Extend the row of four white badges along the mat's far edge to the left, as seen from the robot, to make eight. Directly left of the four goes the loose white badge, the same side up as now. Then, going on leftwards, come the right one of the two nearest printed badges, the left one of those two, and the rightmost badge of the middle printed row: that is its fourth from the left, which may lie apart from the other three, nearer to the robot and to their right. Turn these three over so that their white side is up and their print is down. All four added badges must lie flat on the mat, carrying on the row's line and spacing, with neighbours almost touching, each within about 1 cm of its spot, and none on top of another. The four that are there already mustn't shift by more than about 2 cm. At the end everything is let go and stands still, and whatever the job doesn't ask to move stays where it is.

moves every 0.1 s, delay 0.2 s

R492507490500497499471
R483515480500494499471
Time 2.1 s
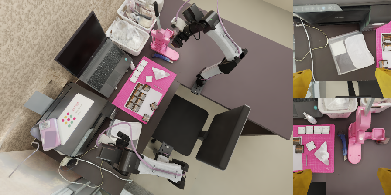C575 R545708397456587524550501586094 L457710242460589523550500587094

R477521471499492498485
R485513480500496500500
R484511485501498501500
R482514485502498502500
R477520480502496501500
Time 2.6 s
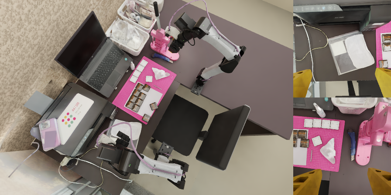C575 R538715388457589518541502591066 L457710242460589523550500587094

R483514486
R482513490501499502500
R479517489501499502500
R474525484501498500500
R480520488
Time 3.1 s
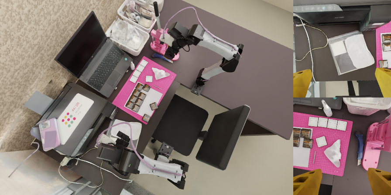C575 R531723381456589515534501594066 L457710242460589523550500587094

R479521491501499500500
R477523491501499501500
R474529487501498500500
R479523489
R479523491500499501500
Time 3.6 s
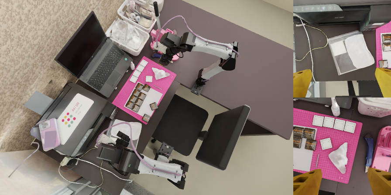C575 R522733374457590512528500596066 L457710242460589523550500587094

R478523491501498501500
R474530487500497500500
R481524490
R481525491500498500500
R480526491501497501500
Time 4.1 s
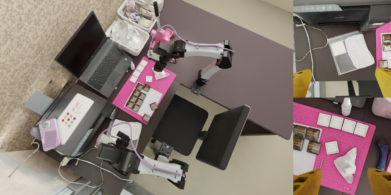C575 R514744369459591509522500597066 L457710242460589523550500587094

R476533488501496501500
R483528491
R483528492500497500500
R482528493500496501500
R480533491500495500500
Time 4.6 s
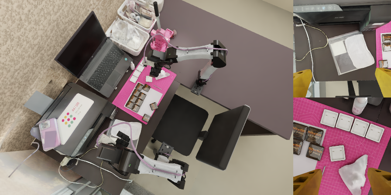C575 R508755365459591507518500598066 L457710242460589523550500587094

R486530491500496499500
R489525492500496500500
R492520494500496501500
R493521495500496501500
R495521495500496500500
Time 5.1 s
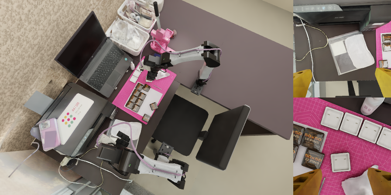C575 R503765363459591506514500599066 L457710242460589523550500587094

R496519495500496499500
R497515495500496500500
R497513495500496500500
R499513494499497499500
R499514494499497499500
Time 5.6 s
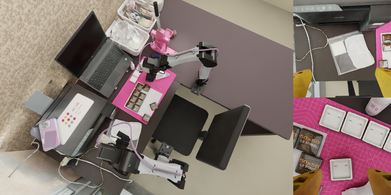C575 R501771363458591506512499599066 L457710242460589523550500587094

R500514494499497498500
R501512495499497498500
R501509495499497498500
R501506495
R502506495
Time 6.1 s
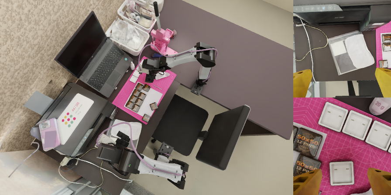C575 R500774362458591506511499599066 L457710242460589523550500587094

R502506495
R502506496
R502505496
R502503498
R502502498
R502501499
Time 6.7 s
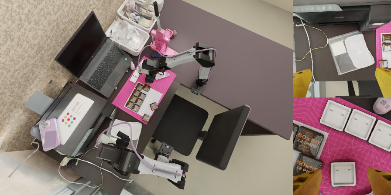C575 R500775361459591504509499600066 L457710242460589523550500587094

R502501500
hold
hold
R504508500500500499500
R506515499500500497500
R506515499
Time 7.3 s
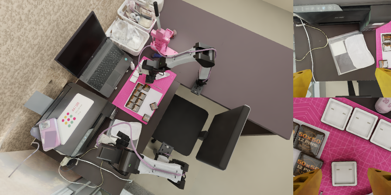C575 R501775361459591504508500600066 L457710242460589523550500587094

R503514499500500497500
R500511500
R499509500500501499500
R500509501500501498500
R500507501
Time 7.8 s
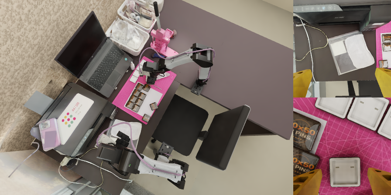C575 R504782360464593503508500600066 L457710242460589523550500587094

R500507501500501498500
R500506501
R500507501500501498500
R499504501
R499502501
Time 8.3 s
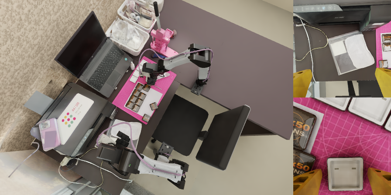C575 R505785360468595503508500600066 L457710242460589523550500587094

R499502501
R499502501
R499502501
R499502501
R499502501
R498502501
R499502501500500500475 L510502512499503499472
R499501501500500500475 L519504523499506499472
R500502501501501500487 L523505527499507498486
R500501501500501499493 L526506527499506498500
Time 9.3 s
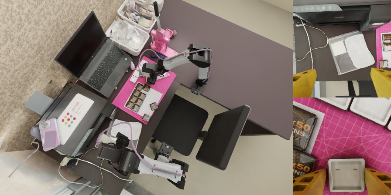C575 R504785360467594502508500600048 L459711245461589523553501585067

R500501501500501499493 L526506526499504499500
R500501501500501499493 L525507523499504499500
R498494501500501502490 L524509523499503500500
R496487501501501504490 L523511523499502500500
R495484501501501505490 L521511522500502500500
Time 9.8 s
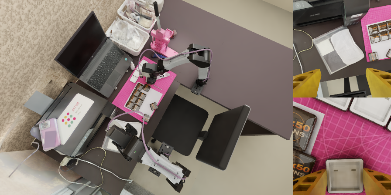C575 R504785360468595502508500600048 L469715258468591526563500577067

R492471502501501509490 L520512523500502500500
R490458502501501513490 L519513524500502501500
R488452502502501515504 L519512523501502501500
R490457501501494512500 L518514523501501501500
R494468501501488507490 L518515524501501501500
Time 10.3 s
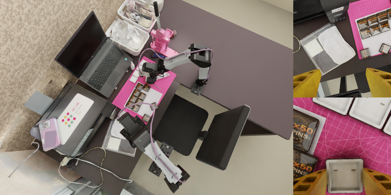C575 R503780360462593503508500600048 L479722269473593526571501571067

R496478500501485503490 L517514523501502501500
R495478499501482503490 L516517524500502500500
R494478499501480503490 L516521525500502500500
R495480498501481502504 L515521524499502500500
R495483497500480501500 L516524525499502499500
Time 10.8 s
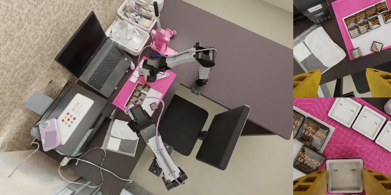C575 R501775360460592498492499600048 L488729279475593528576501565067

R496486496500478500490 L516523526500503500500
R497489496500480500490 L514522524500502500500
R498490495500479499490 L515524524499503500500
R497490494500478499504 L515525526500503500500
R496490494500480500500 L515525523499504500500
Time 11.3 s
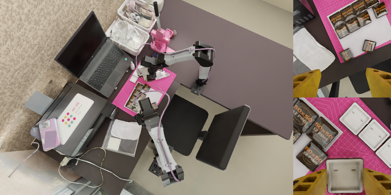C575 R500773359463592490470498595048 L495738288479594528580500560067

R496491494499480500490 L515527523499504499500
R497492493499479499490 L515528524499504499500
R496492494499480499490 L515526522500504499500
R496492493499480499490 L516529522500505499500
R497493492499479499490 L517531523500506499500
